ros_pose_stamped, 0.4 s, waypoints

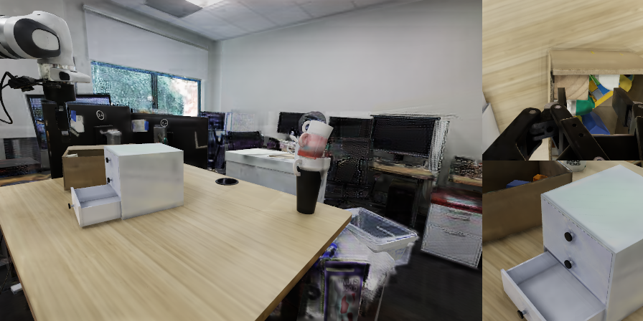R 420 287 167, 4 5 -100, 35 93 6, 51. Camera 145 -593 277, 80 57 -21, 59 -81 5
pose: {position: {x: 0.4199, y: 0.2874, z: 0.1672}, orientation: {x: 0.179, y: 0.983, z: 0.030, w: 0.014}}
gripper: {position: 0.0507}

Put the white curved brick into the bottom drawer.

pose: {position: {x: 0.4461, y: 0.3217, z: 0.1577}, orientation: {x: 0.182, y: 0.983, z: 0.027, w: 0.004}}
gripper: {position: 0.0504}
